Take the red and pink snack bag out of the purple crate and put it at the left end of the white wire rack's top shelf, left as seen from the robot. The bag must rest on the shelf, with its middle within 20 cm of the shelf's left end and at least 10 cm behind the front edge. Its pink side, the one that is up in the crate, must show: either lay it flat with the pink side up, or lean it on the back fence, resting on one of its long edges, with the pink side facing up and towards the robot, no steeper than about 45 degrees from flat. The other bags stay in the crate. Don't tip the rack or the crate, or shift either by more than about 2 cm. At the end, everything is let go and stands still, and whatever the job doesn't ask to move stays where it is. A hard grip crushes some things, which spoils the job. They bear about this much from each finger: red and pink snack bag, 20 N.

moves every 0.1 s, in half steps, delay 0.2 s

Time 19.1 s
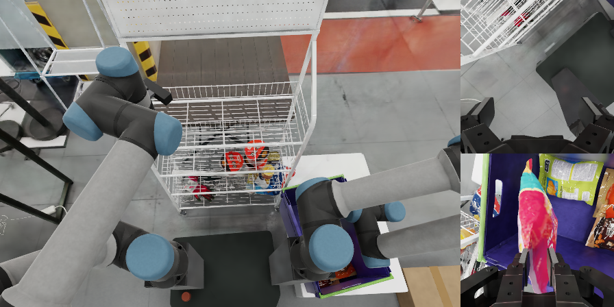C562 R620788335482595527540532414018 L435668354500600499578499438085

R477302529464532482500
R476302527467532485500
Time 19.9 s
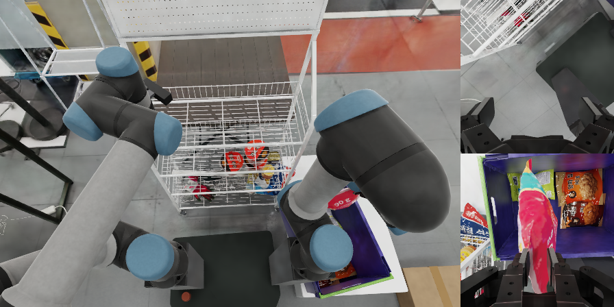C562 R616741341498600501516501401018 L435668354500600499578499438085

R451300513494532498500
R435306509501528498500
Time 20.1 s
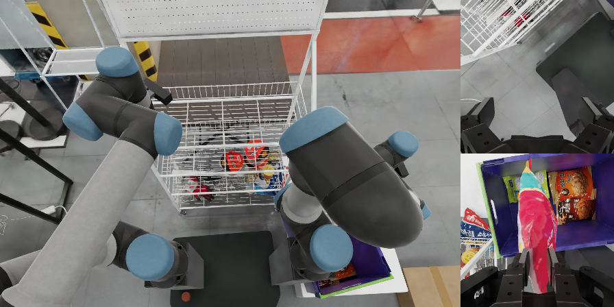C562 R614729342499600498509498400018 L435668354500600499578499438085

R422310505504526499500
R404320503511520499500
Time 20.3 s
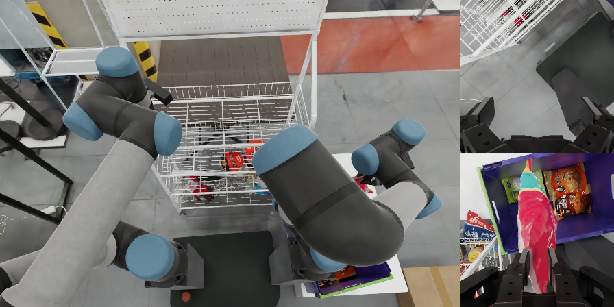C562 R611717343499600496502496400018 L435668354500600499578499438085

R390328501515518500500
R374338499519512499500
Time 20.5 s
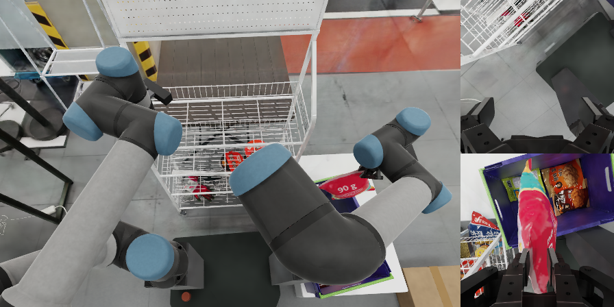C562 R607706344499600497496497400018 L435668354500600499578499438085

R364348496521510498500
R353358493525506499500
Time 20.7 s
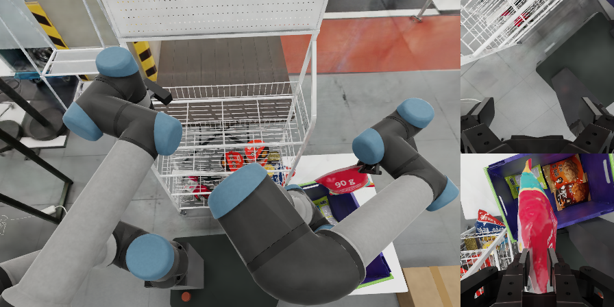C562 R601696344499600500492500400018 L435668354500600499578499438085

R345368491528502497500
R337376488530498498500
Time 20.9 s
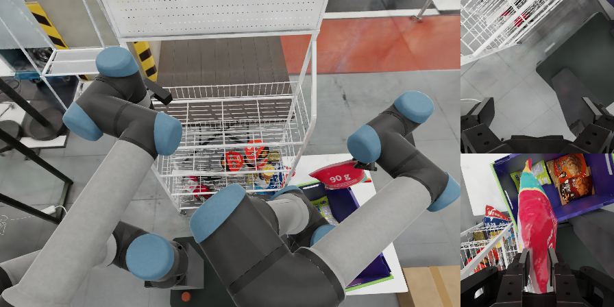C562 R593686343500600504490504401018 L435668354500600499578499438085

R331384487532496498500
R328390486534494499500
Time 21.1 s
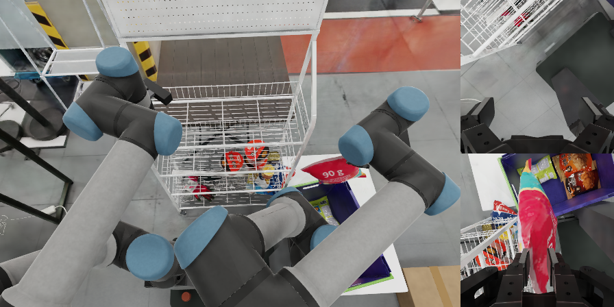C562 R584678343500600509489509401018 L435668354500600499578499438085

R326392485534494497500
R324396485536494497500
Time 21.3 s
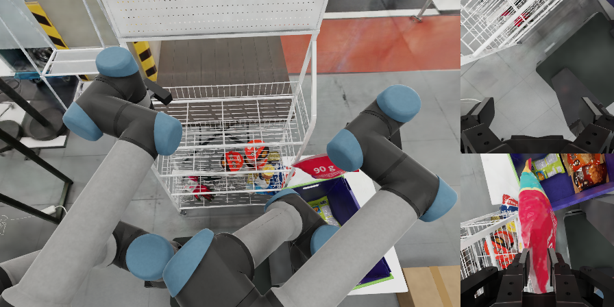C562 R574671342501599516490516402018 L435668354500600499578499438085

R321398486536492497500
R316406489538490498500
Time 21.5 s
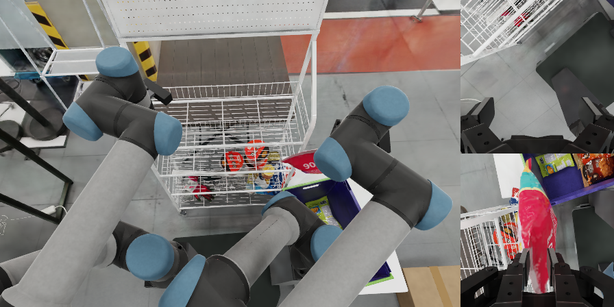C562 R564665342501597523491523403018 L435668354500600499578499438085

R313412492539488500500
R308430503543486501500
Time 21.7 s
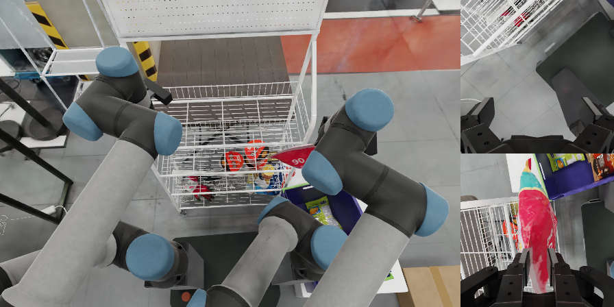C562 R553660341502596529492529405018 L435668354500600499578499438085

R304444510547484503500
R301470524550480506500
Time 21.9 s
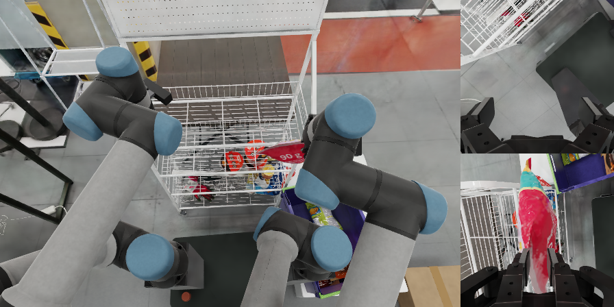C562 R542654340502593537495537407018 L435668354500600499578499438085

R298496534552478508500
R302526547553474510500
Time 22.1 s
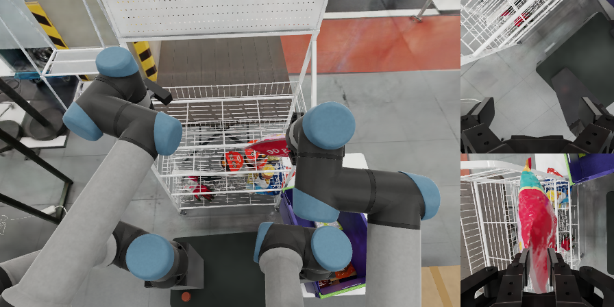C562 R531651341501589546498546411018 L435668354500600499578499438085

R309552555553472510500
R323578563553470512500
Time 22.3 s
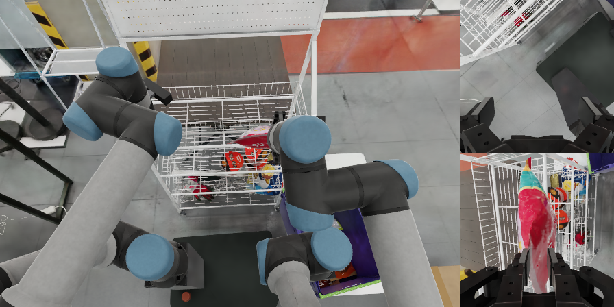C562 R520650344498583555501555417018 L435668354500600499578499438085

R334598566551470512500
R352616571549470511500
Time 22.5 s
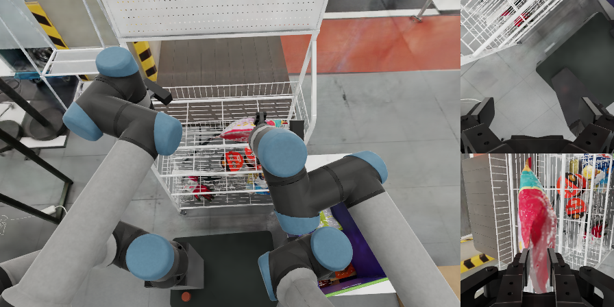C562 R508652347493577564504564424018 L435668354500600499578499438085

R363628574547468511500
R375636576547468511500
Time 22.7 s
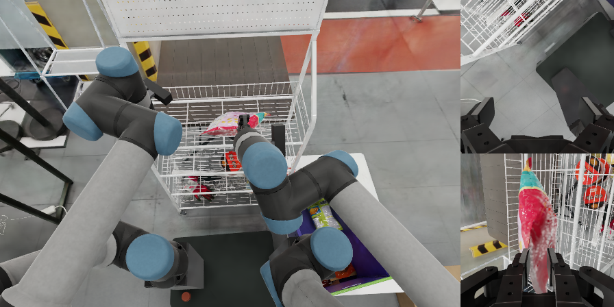C562 R498657352487569571507572431018 L435668354500600499578499438085

R381640577545468508500
R383644578545468508500
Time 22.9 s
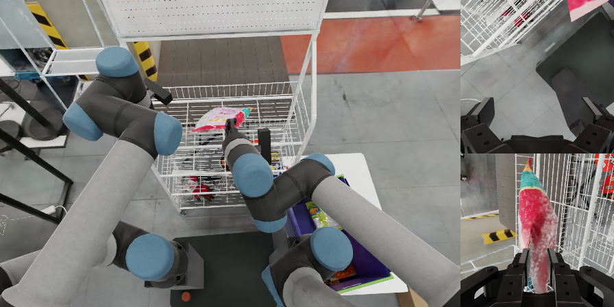C562 R490664357480561577509579440018 L435668354500600499578499438085

R383648580547466509500
R382652582547466509500
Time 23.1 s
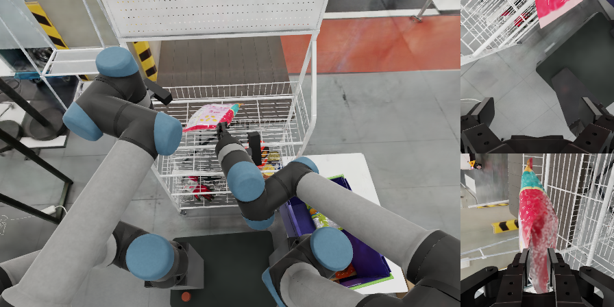C562 R483672362475553581511584448018 L435668354500600499578499438085

R380656583549466511500
R383656580547466511500
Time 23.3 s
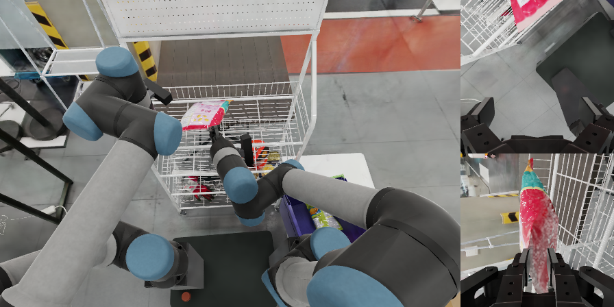C562 R476680367469546583513589456018 L435668354500600499578499438085

R388654577547466511500
R403646565543470510500
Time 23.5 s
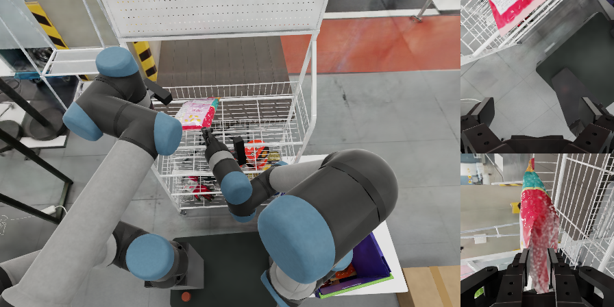C562 R469688372462537585513593466018 L435668354500600499578499438085

R419636554537474508500
R434626542533478507500
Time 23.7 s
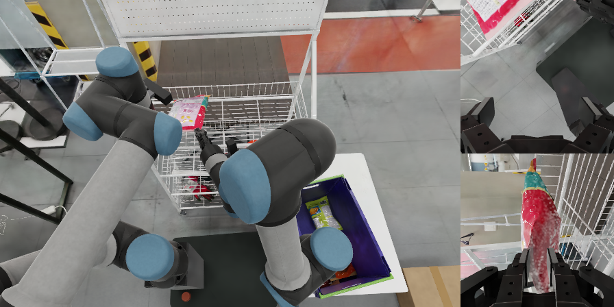C562 R462697377455527585513596476018 L435668354500600499578499438085

R445618535529480506500
R461588522522484504500
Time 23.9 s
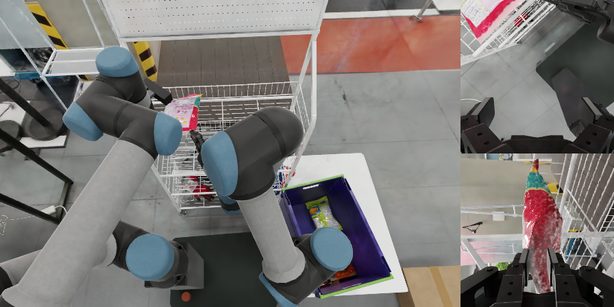C562 R457705381450520584512598485018 L435668354500600499578499438085

R475562514514490502500
R486538506508494500500
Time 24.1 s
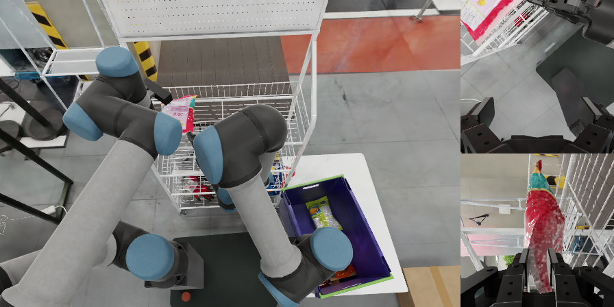C562 R453712383446513583511599491018 L435668354500600499578499438085

R493522504
R495512503
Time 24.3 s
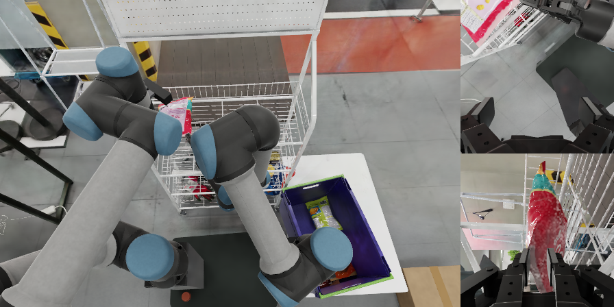C562 R452716384444510582511599495018 L435668354500600499578499438085

R498508501
R498506501
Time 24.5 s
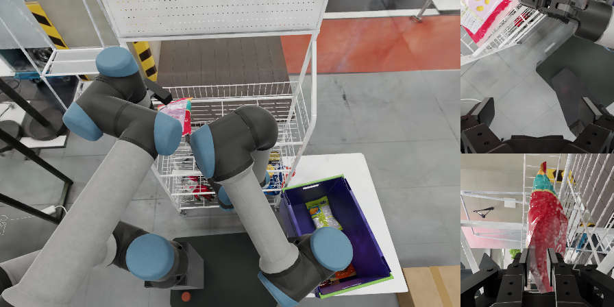C562 R451717384443509582511599496018 L435668354500600499578499438085

R498504499
hold
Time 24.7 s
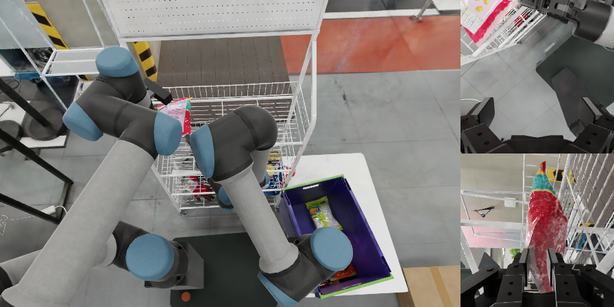C562 R451717385443509582511599497018 L435668354500600499578499438085

hold
hold
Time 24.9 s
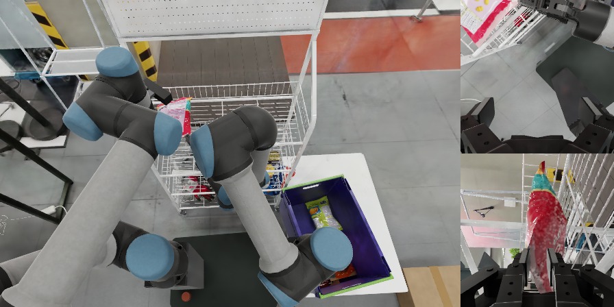C562 R451718385443509582511599497018 L435668354500600499578499438085

hold
R498506506
R495514511
R494520513
R494526515
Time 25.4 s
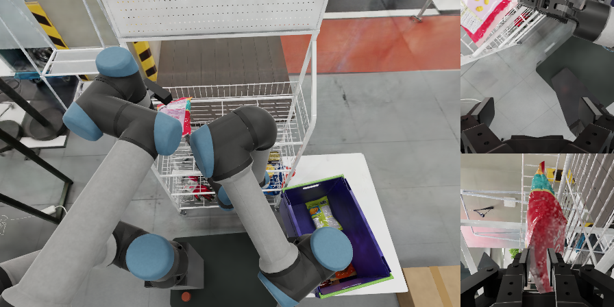C562 R451718385443509582511599497018 L435668354500600499578499438085

R495526511
R498526508
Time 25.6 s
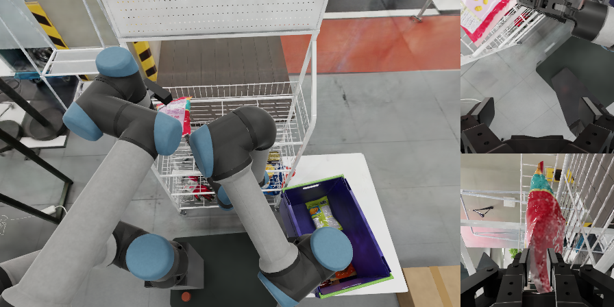C562 R450719386443509582511599497018 L435668354500600499578499438085

R498518506
R501512504
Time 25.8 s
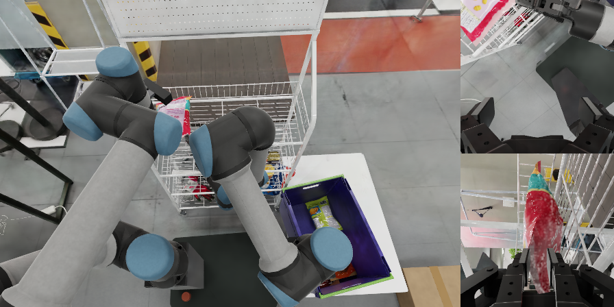C562 R450721386443509582511599497018 L435668354500600499578499438085

R501506502
R501504502
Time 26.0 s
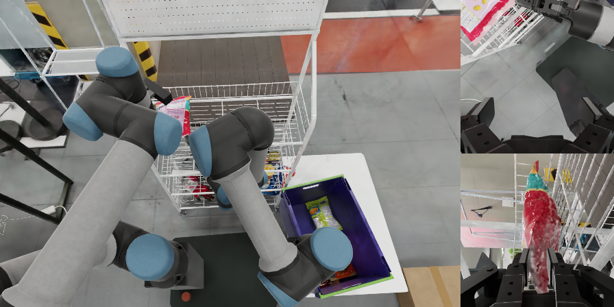C562 R450722386443509582511599497018 L435668354500600499578499438085

hold
hold
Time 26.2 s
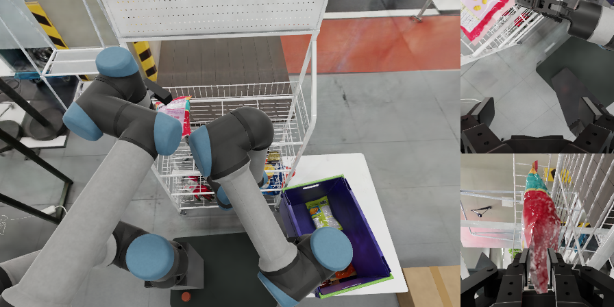C562 R450722387443509582511599497018 L435668354500600499578499438085

hold
R502500501499502502526
R500500500499500502526
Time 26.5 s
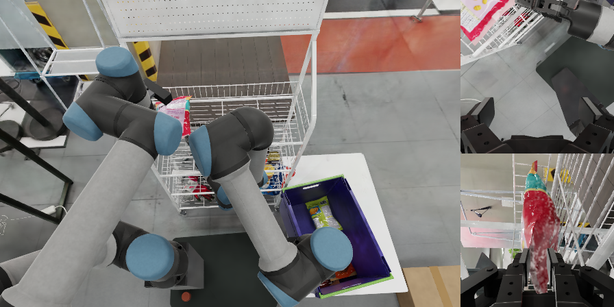C562 R450723387443509582511599497018 L435668354500600499578499438085

R500500500499500502526
R500500500500500500526
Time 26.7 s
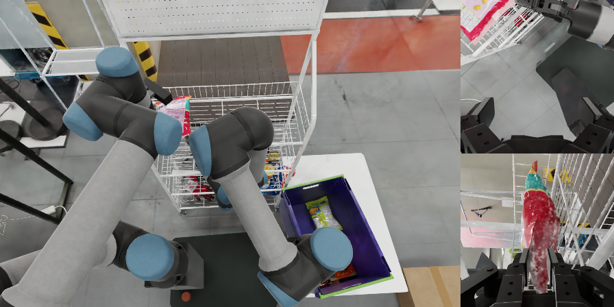C562 R450723387443509582511599497018 L435668354500600499578499438085

R500500500500500500518
hold
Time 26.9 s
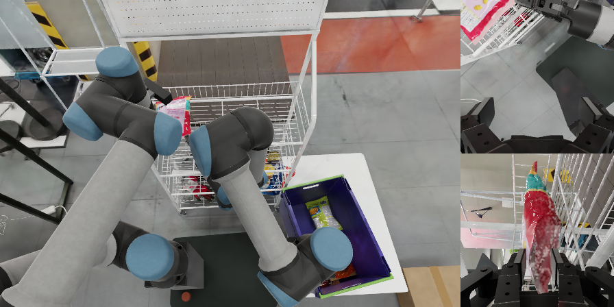C562 R450723387443509582511599496034 L435668354500600499578499438085

hold
hold
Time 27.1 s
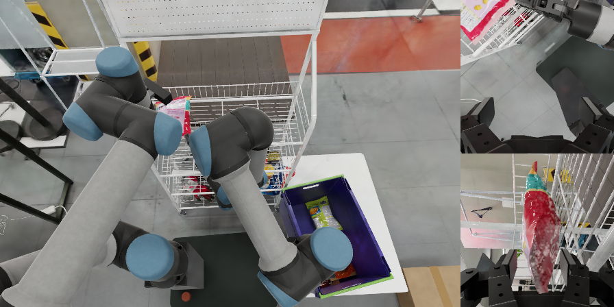C562 R450723387443509582511599496044 L435668354500600499578499438085

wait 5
R511498482
R522496467
R535490449
R543484435
